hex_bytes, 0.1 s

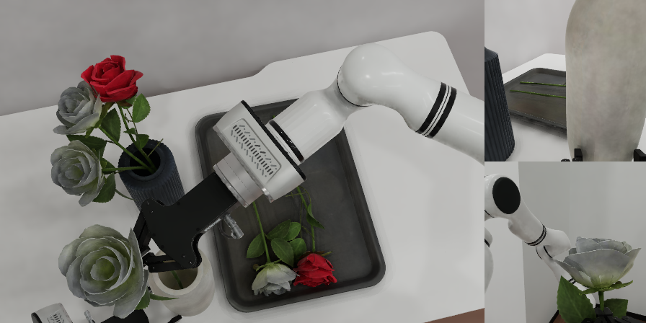R -120 600 122, -78 26 -57, -60 -6 80, 2. L -134 941 123, 75 42 52, 57 0 -82, 60. Camera 1039, 0 93 38, 100 0 0

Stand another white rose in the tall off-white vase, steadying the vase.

6E68048387E480A812FFF800800800800800800000
